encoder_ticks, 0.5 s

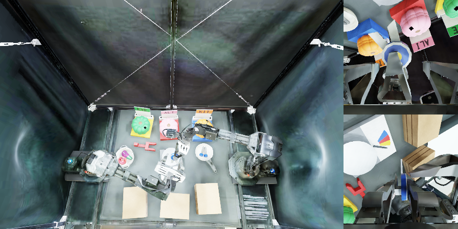R joints -20 1 10 41 62 -15, 19 -22 232, -44 49 -75, -81 16 57, 20. L joints -22 26 -21 54 97 97, 6 -15 256, 82 -13 -56, 33 90 28, 65. Camera -227 4 1244, 44 0 -90, 1 -100 1
1819,2060,2157,2514,2757,1878,20,1803,2339,1808,2664,3152,3154,65

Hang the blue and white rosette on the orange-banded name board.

1734,2022,2171,2478,2805,1793,0,1756,2360,1728,2660,3219,3182,65
